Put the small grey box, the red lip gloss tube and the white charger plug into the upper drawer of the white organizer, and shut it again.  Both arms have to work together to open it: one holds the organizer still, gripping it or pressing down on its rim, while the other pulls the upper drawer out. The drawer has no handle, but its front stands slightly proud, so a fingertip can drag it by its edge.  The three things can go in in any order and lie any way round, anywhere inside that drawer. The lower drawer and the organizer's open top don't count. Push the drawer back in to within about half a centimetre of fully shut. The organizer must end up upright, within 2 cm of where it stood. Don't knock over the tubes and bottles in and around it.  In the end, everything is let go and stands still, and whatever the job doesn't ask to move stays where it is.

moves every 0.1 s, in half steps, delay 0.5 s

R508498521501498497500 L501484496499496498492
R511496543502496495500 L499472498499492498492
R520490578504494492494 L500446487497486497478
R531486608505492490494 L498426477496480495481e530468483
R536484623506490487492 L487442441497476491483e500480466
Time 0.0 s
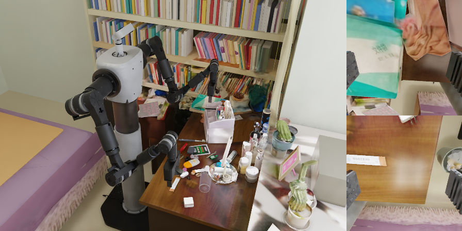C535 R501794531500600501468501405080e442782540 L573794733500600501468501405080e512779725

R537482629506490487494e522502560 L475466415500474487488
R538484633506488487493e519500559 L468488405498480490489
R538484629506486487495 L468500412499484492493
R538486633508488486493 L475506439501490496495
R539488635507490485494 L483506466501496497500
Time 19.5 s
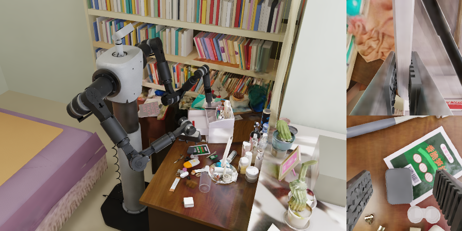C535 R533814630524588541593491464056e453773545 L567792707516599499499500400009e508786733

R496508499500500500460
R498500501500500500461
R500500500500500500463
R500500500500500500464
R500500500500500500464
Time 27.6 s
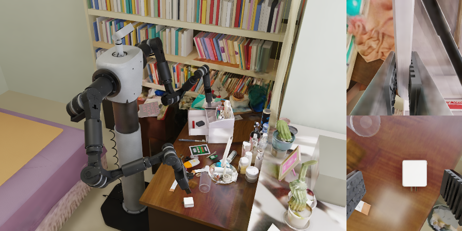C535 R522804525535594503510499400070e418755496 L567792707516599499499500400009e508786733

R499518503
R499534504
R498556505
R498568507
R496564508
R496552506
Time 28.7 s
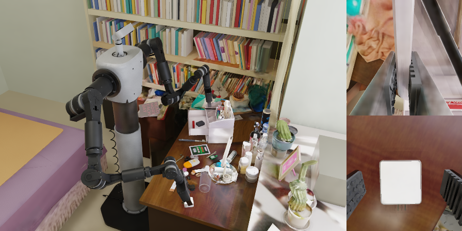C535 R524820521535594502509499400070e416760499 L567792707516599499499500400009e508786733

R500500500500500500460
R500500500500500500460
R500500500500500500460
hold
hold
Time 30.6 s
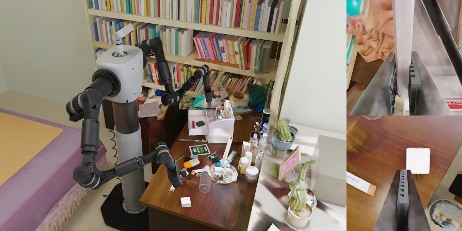C535 R511799529533594504511501401000e411752492 L567792707516599499499500400009e508786733

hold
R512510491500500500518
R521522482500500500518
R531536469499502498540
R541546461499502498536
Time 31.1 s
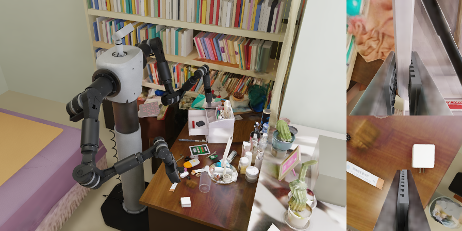C535 R510797532532595504511501401000e412751492 L567792707516599499499500400009e508786733

R531540469500502500536
R522530479502502499518
R510514492502500499505
hold
hold
hold
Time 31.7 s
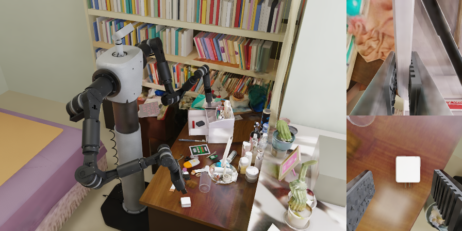C535 R518804523534594502510499400059e413753493 L567792707516599499499500400009e508786733

R501518502
R501534504
R500554506
R501568508
R498562507
R498554505
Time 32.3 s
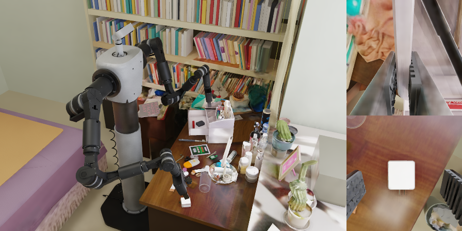C535 R520807521535594503509500400070e413754495 L567792707516599499499500400009e508786733

R496544501
R496536501
R498520501501500502460
R498508501501500502460
R500502500500500500460
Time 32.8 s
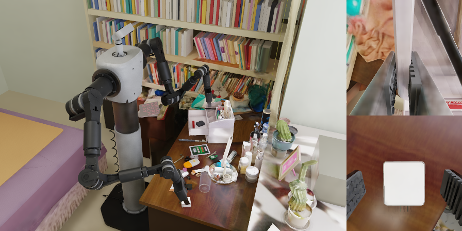C535 R521820523535594503509500400070e412760498 L567792707516599499499500400009e508786733

R500500500500500500460
R500500500500500500460
R500500500500500500460
hold
hold
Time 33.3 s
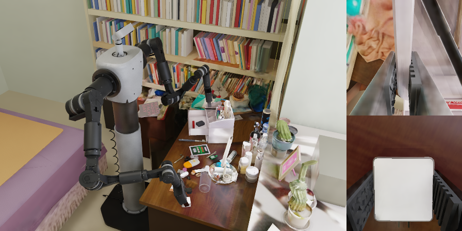C535 R520826523534594503509500400045e412762499 L567792707516599499499500400009e508786733

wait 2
R500478500
R500456500
R489418504
R474392510
R461386516497498499490
R447384524
R466404557499496496490
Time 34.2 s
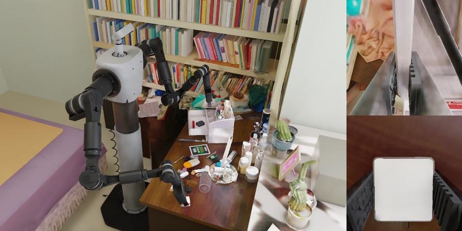C535 R519825524533594504510500401045e412761498 L567792707516599499499500400009e508786733

R488426590499494496490
R515458618499492498490
R538486627499494498490
R543496640502494499490
R543496640502494499490
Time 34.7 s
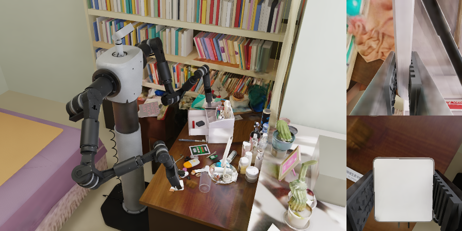C535 R510798530533594504510500401045e412752493 L567792707516599499499500400009e508786733

R543496640501494497490
R540496639502492499490
R540496639502492499490e589510591
R540496639502494499490
R539496637
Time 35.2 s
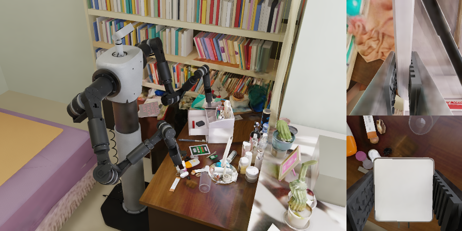C535 R515791559533594504514499401045e431757504 L567792707516599499499500400009e508786733

R539496637502494499490
R538498639502494499490
R536498638502494499490
R536496640502494499490
R537496637
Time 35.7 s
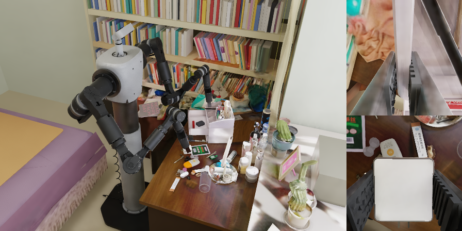C535 R525792593533594505518499402045e454761528 L567792707516599499499500400009e508786733

R535496636500494500490
R533496637501494502490
R532496629501494502490e522474618
R530498623e515468612
R520496595
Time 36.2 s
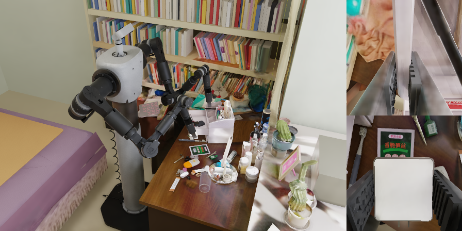C535 R536792627533594507521499402044e469759556 L567792707516599499499500400009e508786733

R513494564502498499490
R507496531
R502498510
hold
hold
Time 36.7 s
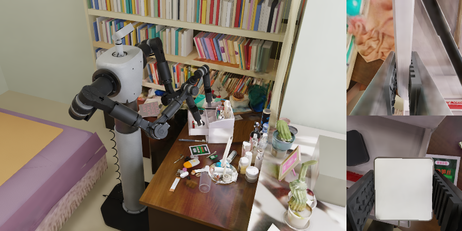C535 R545792659533594508525500403044e476753584 L567792707516599499499500400009e508786733

hold
R506516500
R515532499
R521550499
R525562499
R515556499
R506544500e501500496
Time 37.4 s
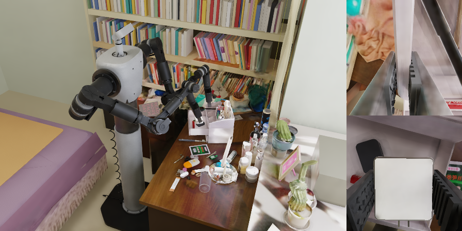C535 R546792664533594509525500403044e476750590 L567792707516599499499500400009e508786733

R502536499e502498493
R501530496
R499518498500500500514
R500506500500500500513
R500500500500500500510
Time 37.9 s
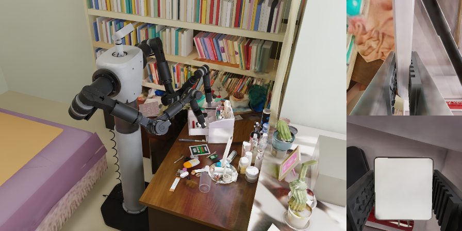C535 R552805664533594509525500403044e475752592 L567792707516599499499500400009e508786733

hold
hold
hold
hold
hold
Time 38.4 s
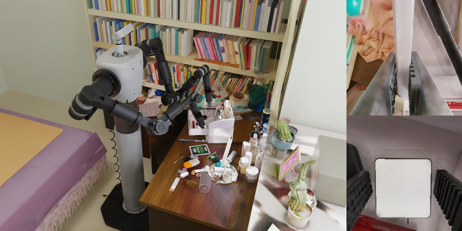C535 R552809664533594509526500403057e475752591 L567792707516599499499500400009e508786733

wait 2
R496482499
R491462499
R477430502
R465408502
R430438502502506482479
R399470503505514468479
R379508502505512468473
R382520505505512468480
R429556503504506482484
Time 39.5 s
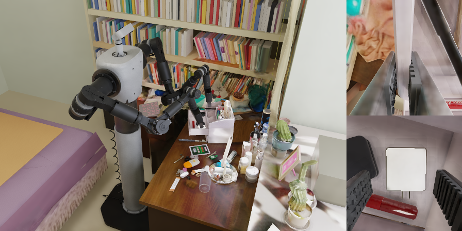C535 R548800664532594508526500403057e475753589 L567792707516599499499500400009e508786733

R480586503501498497490
R519564495499500503495
R541528496
R561508497
R570502498
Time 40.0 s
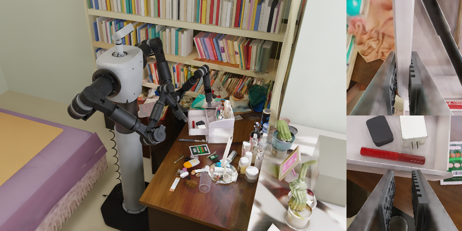C535 R524795666557582507514500401010e469763581 L567792707516599499499500400009e508786733

R576498498
R578498499
R577498500
R572496499
R552496498
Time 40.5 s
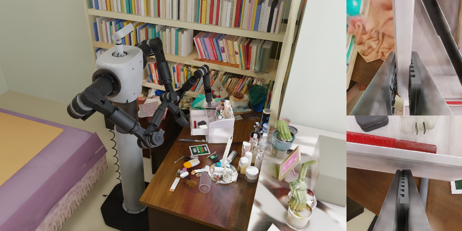C535 R532806665557582508514500401000e466767579 L567792707516599499499500400009e508786733

R533498498
R526500501
R525498499
R515498499
R504498501
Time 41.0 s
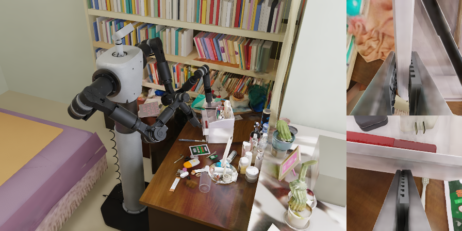C535 R551806665557582507514499401000e470761583 L567792707516599499499500400009e508786733

hold
hold
hold
hold
R478500499 L500500500500500500522
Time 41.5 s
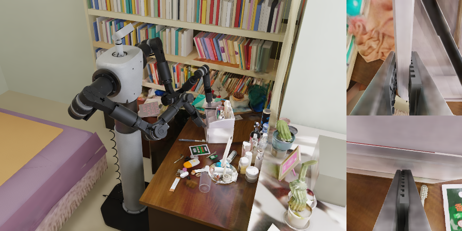C535 R556806665556582507514500401000e472759585 L567792707516599500500500400009e508786733

R460498500 L500500500500500500522
R457468488505500502520 L498484501501500502515
R459440476513502506520 L496468501499500504500e528482500
R476442475512502504522 L496446501498500507500e542468491
R491456480508502504510 L496430508500500506500
R498478490 L499442503499498504500
R503492497 L500458500
L502478499
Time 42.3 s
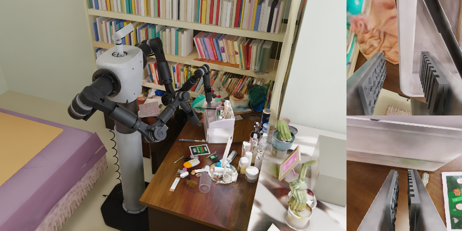C535 R548801664555583510514503401015e471760582 L567790707514599500499500400030e510785732

L501494497
hold
hold
hold
hold
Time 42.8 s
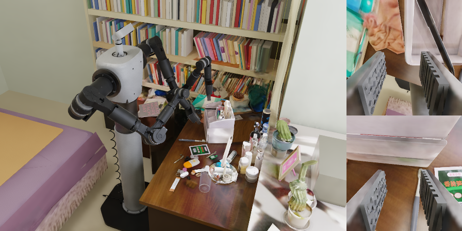C535 R546794661553583514513508401031e472759577 L565778708510600500499500400030e517778729

hold
hold
hold
hold
hold
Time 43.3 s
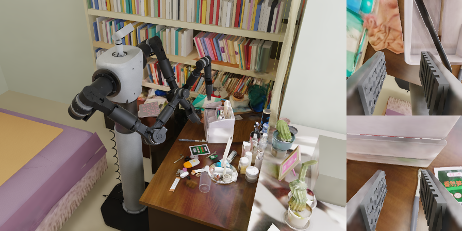C535 R546794661553583514513508401031e472759577 L565777708510600500500500400030e518778728

hold
hold
hold
hold
hold
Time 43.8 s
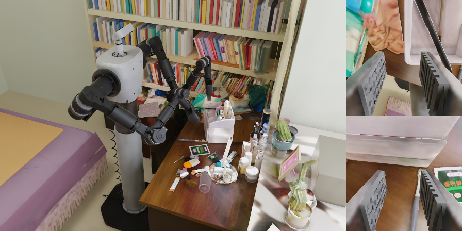C535 R546794661553583514513508401031e472759577 L565777708510600500500500400030e518778728

done
